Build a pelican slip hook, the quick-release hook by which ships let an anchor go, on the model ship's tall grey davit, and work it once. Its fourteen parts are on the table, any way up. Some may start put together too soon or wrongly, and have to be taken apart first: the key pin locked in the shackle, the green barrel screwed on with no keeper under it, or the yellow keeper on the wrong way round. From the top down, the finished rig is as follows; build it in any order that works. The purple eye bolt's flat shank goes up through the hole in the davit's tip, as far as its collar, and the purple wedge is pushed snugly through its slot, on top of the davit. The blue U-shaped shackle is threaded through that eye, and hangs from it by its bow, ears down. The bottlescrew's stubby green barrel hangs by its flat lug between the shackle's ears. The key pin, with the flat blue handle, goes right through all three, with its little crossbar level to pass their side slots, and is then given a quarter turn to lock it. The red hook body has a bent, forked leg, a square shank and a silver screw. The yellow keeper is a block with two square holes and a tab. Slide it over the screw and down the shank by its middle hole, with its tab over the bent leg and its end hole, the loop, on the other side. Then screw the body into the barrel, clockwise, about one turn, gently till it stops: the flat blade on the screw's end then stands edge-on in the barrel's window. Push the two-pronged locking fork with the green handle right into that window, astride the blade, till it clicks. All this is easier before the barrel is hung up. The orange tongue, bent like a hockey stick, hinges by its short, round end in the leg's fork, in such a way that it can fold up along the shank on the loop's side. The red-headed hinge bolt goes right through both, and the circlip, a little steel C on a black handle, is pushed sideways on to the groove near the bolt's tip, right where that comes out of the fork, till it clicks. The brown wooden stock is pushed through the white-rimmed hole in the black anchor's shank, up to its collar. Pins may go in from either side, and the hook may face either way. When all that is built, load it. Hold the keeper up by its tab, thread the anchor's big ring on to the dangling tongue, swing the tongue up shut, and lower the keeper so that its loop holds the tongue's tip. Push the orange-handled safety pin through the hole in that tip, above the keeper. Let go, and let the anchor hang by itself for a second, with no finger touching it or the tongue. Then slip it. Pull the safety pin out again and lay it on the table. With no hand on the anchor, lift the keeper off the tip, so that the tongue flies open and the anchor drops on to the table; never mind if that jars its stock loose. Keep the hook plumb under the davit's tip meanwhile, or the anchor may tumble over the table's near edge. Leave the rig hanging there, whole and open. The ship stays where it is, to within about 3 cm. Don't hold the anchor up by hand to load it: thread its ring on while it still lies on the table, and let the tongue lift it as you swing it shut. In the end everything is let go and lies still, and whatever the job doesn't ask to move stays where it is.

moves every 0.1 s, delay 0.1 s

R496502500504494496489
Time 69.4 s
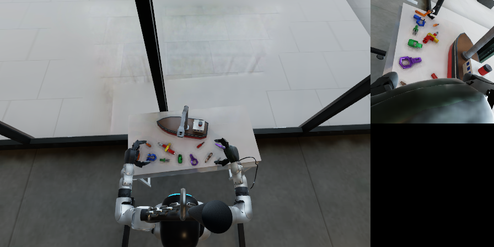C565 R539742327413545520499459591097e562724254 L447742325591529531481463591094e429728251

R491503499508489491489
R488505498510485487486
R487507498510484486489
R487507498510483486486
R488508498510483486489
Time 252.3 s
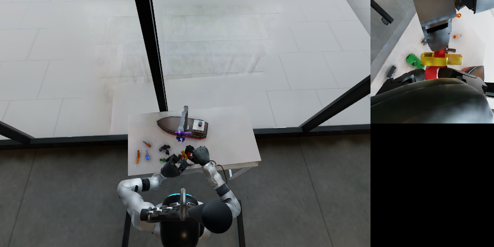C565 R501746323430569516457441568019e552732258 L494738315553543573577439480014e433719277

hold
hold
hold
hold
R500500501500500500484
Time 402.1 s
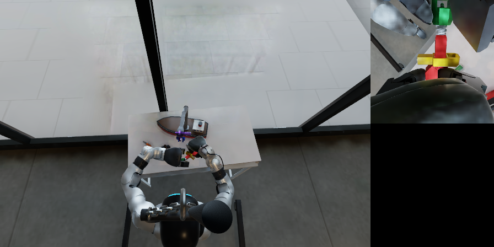C565 R511744323488595471429512569016e546727275 L494736312542591501580463452034e437712285

R501499498507507509490 L501496500486493483500
R501499498507508509490 L500496500485493483500
R501499497507508510490 L501495500485492483500
R501498497507508510490 L501494501485492483500
R500498497507508510490 L501494500485492484500
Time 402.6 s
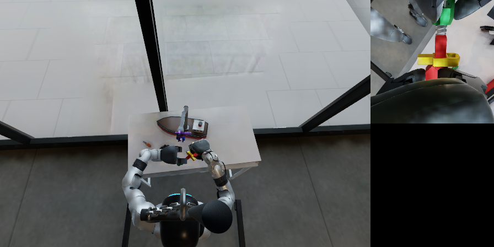C565 R512745322472594481437497577016e547731268 L494736311563577487572437473034e437717282

R500498497507508509490 L502494500486491484500
R500499497507508509490 L502495500485490485500
R500499497507509509490 L502495500485490486500
R500499497507509509490 L502494500485490487500
R500499497507509508490 L502494500484489487500
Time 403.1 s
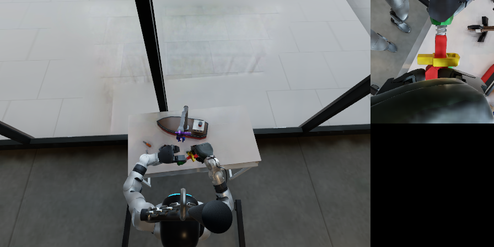C565 R512745320460591492447484584016e545735261 L494735311578560482561421497034e437722277

R501499497508509508490 L502493500485489487500
R500499496508508508490 L503493499485489487500
R500499496507508508490 L503493499485489488500
R499499496507508507490 L503493499484489489500
R499499496507509507490 L503492499484489489500
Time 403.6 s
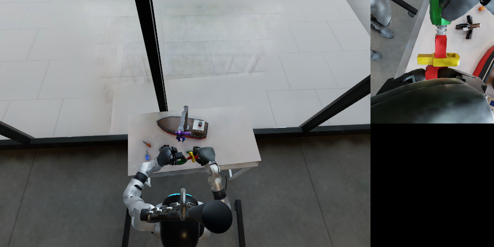C565 R513745319448585508463469588016e542737253 L495735311591540486543415531034e437727269

R500499496507509507490 L504492499484489490500
R499499495507509507490 L504492498484489491500
R498499495507508507490 L504492499484488492500
R497499495507508507490 L504493498483488492500
R497499495507508507490 L504493498483488493500
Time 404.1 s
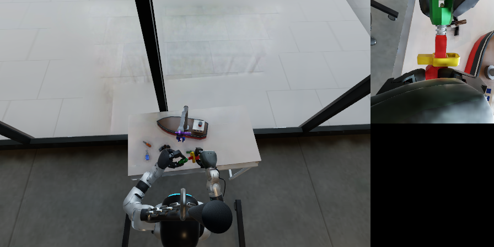C565 R514746318443579522478459589016e539739246 L495733311596527495525421556034e437731261

R497499495507508507490 L504494497483489494500
R497499494507508506490 L504494498483489495500
R496499494507508506490 L504494497482489495500
R496499494507509506490 L504495497482489496500
R495499495505505504490e496499490 L504495496488493497500e507505492
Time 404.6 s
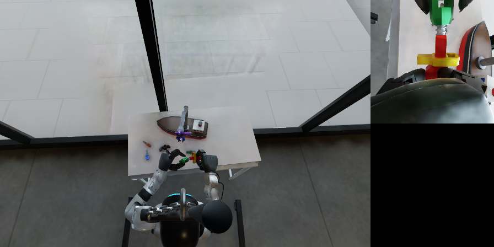C565 R515746317441570540497448585016e534739240 L496732312598520510504441580034e439735254

R495499495505505504490 L504496496488493498500
R495500496503502503490 L503497496492496499500
R494500496501501504490 L503498495495499499500
R495501496 L503499495
R495500496 L504498495
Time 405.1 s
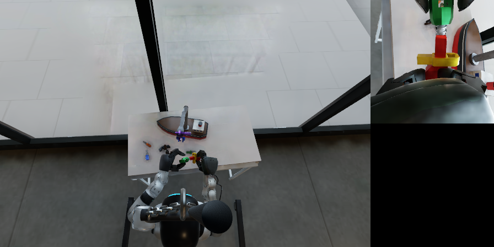C565 R515745317442567546502444583016e533739238 L496731312597520515497450586034e442736252

R495500496 L504498495
R495501496 L504498495
R495500497 L503499495
R497499498 L502499497
R498499499 L501499498
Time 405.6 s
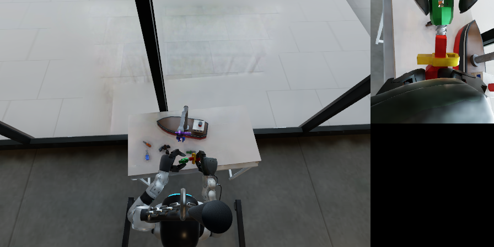C565 R514746316441567546502445583016e533738237 L496731311597519514498450587034e442736252

hold
hold
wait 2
L499501499496495497500
L499501499492490495500
L497501499489485493500
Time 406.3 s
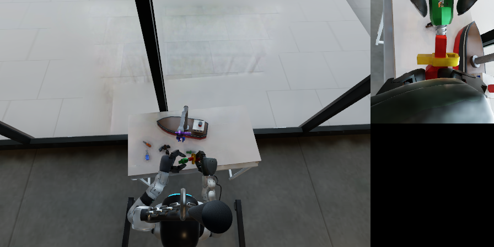C565 R514746316441566546502445583016e532738237 L496731310597517517493454588034e443736251

L497500499488485493500
L499501500492490496500
L502501501496495498500
L503502500499499500496
L502500500
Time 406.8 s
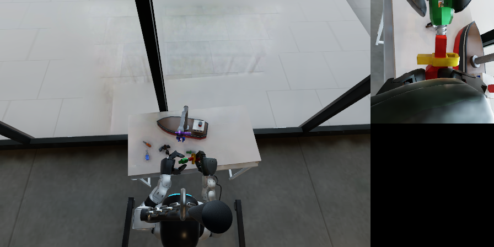C565 R514746316441566546502445583016e532738237 L496731310595513528478464591034e447738248

L501501500500500500489
L501501501500500500490
L501501501500500500470
L501501500500500500473
L501500500500500500480
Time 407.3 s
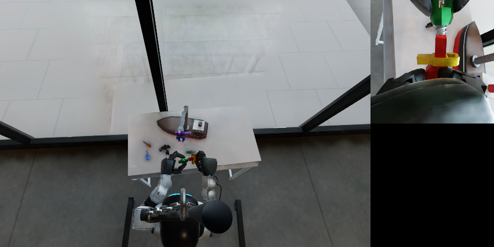C565 R514746316441566546502445583016e532738237 L496731310595513528478464591024e448738248

L501500500500500500480
L501500500500500500480
hold
R501500498493496497490 L501500499504504502490
R501499496487493494490 L501500498507508504490
R501497495483490492490 L502499498511511505490
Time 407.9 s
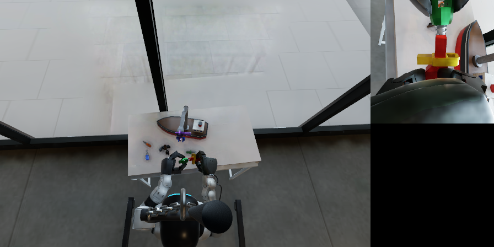C565 R514746316440570538499451587016e534738239 L496731310596515526482460590024e446738248

R502497495483490491490 L501499498511512505490
R501497495483489492490 L501499498511512505490
R501497495482489492490 L501499498511512504490
R501497495481488493490 L501499498511512504490
R501497494481488493490 L501499498511512504490
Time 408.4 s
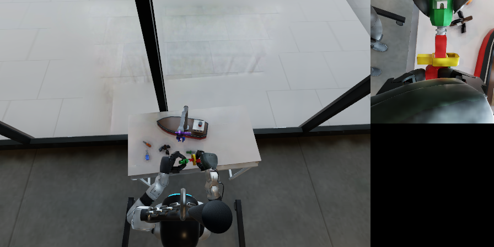C565 R515745314447584509479477595016e539738248 L497732309597519512501445583024e440735251

R500498494481489494490 L501499498511512504490
R500499494481489494490 L500500498512511505490
R500499494480489494490 L500500498512511505490
R500499494480488494490 L501500497511512505490
R500499494479488495490 L501500498511512505490
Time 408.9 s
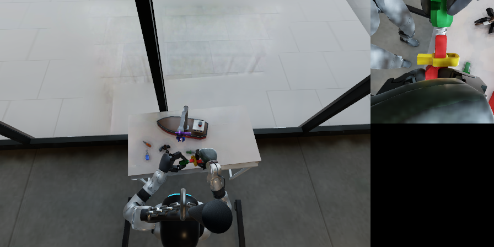C565 R516744312456588481465503594016e544736259 L497731308597524500517433572024e437733255

R500499494479488495490 L501500498511511505490
R499499495479488495490 L500500499512511504490
R499499495479488495490 L500499498512511504490
R499498495479488496490e507482524 L500499498512511503490
R499497495479489496490e508480524 L501498499512511503490
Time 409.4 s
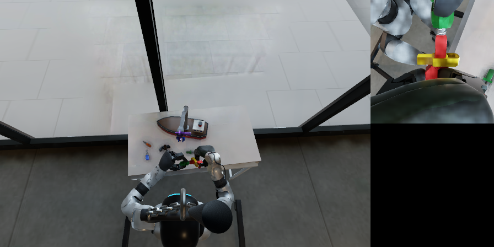C565 R517744311473580447451536579016e546730271 L498732307593534487535423553024e435730262

R499497495479489497490 L501498499512510502490
R498498495479490497490 L500497500512510502490
R499497496479489497490 L500497500512510502490
R499496497479489497490e500479521 L500497501512510502490
R499495497479490497490e499477521 L499497500512510502490
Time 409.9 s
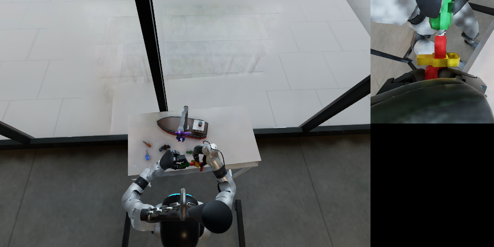C565 R517744309490562422444561555016e547723280 L498732306588541477547417531024e435728268

R499496496479490498490 L500498500512510502490
R499496498479491498490 L499498501512509502490
R499495499479491498490 L499497501512509501490
R499494500480491498490e486481518 L500496502512509501490
R500495500480491498490e485480518 L500496502512509501490
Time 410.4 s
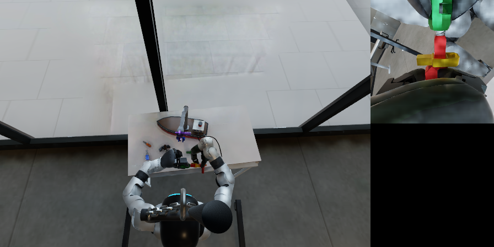C565 R518744307509535407442578524016e544716287 L498733304581550471554416507024e437725273

R499495500487495499490 L500496503508505500490
R498496501493500501490 L499496503504502499490
R498494503 L500495504
R497493504 L500493505501498498490
R498492505501502502490 L500493505501498498490
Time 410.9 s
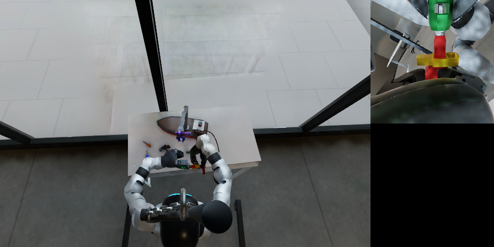C565 R518744306515523404443581511016e541713290 L499734303578554469556417498024e438724276

R497492505501502502490 L500493505501498497490
R497494504501502502490 L499494505
R498496503 L499496504
R498497501 L500497503
R498498501 L500498502
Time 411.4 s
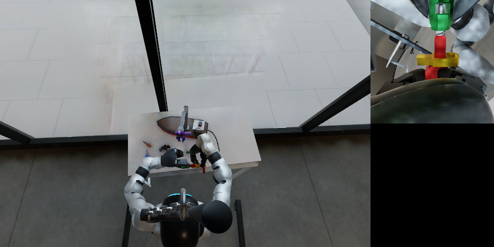C565 R518743307514524404442581512016e540712291 L499733304580552470554416498024e438724276

R499498501 L500498502
R499498501 L500498502
R499498500498498500490 L501498502502501500490
R499498500495497500490 L501498501504502500490
R500499500492496499490 L501499501505503501490
R500500498491495499490 L500500500505504501490
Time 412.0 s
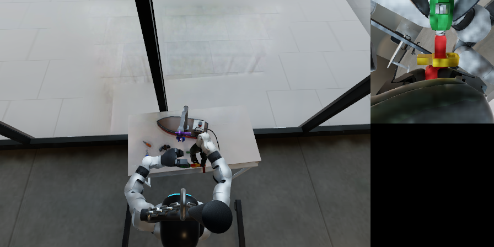C565 R518742307515520403442581508016e539711292 L499732304579554470555416494024e439723277

R500500498491495498490 L500500500505504501490
R500501498491494498490 L500500500505504501490
R500500500500500500490 L500500500500500500490
R500500500500500500490 L500500500500500500490
R497500499
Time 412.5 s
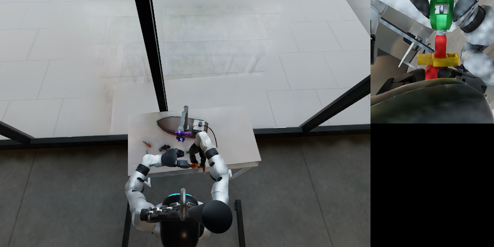C565 R518742307519513403443582500016e535708294 L499732304577556469555417488024e439722279

R499501500
hold
hold
hold
hold
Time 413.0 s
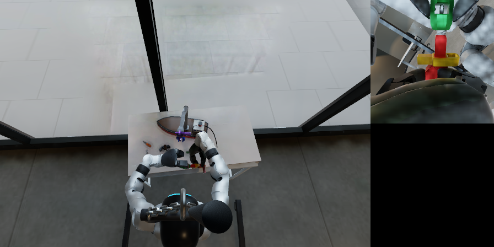C565 R518742307519512403443582499016e536708294 L499732303577556469555417488024e439722278

R502500500
R504500500
R503500500500499500514
R502500500500500500511
R502502500500500500521
R502504500500500500517
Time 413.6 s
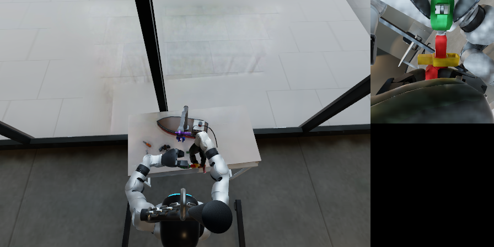C565 R518742307519512403443582499019e536708294 L499732303577556468555418488024e439722279

R502504500500500500515e500495502
R502503500500500499510e501494502
R504502500500501498508
R505503499499501498506
R505502500500501498505
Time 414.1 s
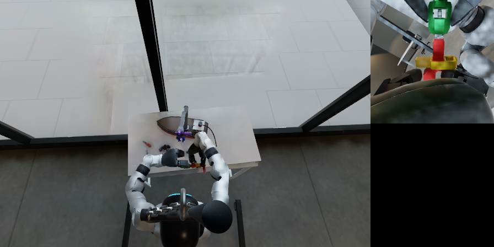C565 R517743307520512403442582499029e535706295 L499732304577556469555417488024e439722279

R505502500500501498505
R504502500500501499505
R503501500500500499505
R502501500500500499505
R502501500
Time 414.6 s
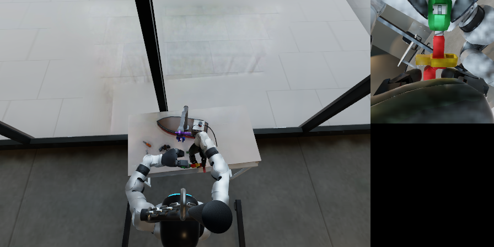C565 R518743307519512403443582499029e535706295 L499732304577555469555417488024e439722279

hold
hold
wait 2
R501497509505500500500
R503493519509499500500
R510494519516498499500 L506506487
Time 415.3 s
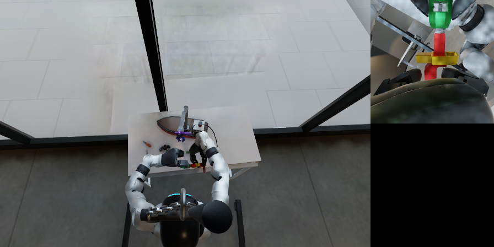C565 R519742310519516403443582502030e537705295 L499732304577556469555417488024e439723277

R517498514520497499500 L511511474499499499490
R513499507515498499500 L510508478
R505502503513496500505 L494495487503495496490
R508502503515497500505 L477486494503490493490
R511502503514498500500e522489493 L475484494503489492490
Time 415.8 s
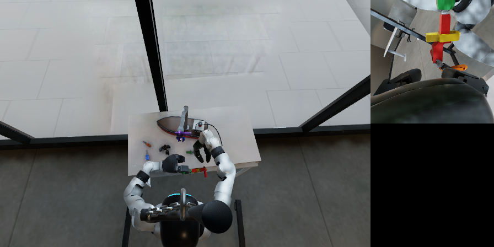C565 R525742314522536409444581518030e542702294 L498734297580553472553416492024e436726271

R508502504515497500500e519489493 L475478499503489490490
R508503503515497500500 L473476502503488489490
R506502502514497501500 L475480502502489491490
R506503504517497500500 L475480505503487489490
R506504505520497500500 L473479509503485488490
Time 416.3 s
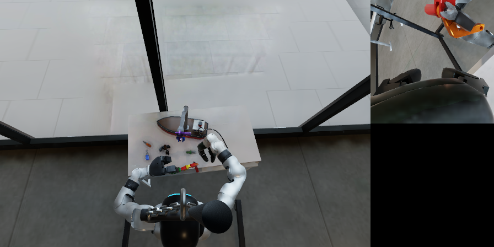C565 R530744315526556421445575535030e553699289 L485726297591540491540409499024e428724260

R506504506523497499505 L472481514502482487490
R503504507523497499505 L474482516502482486490
R500503508524497500505 L480487519502482486490
R499503509524497500500 L484490520502482486490
R496503509525497499505 L490496523501481487490
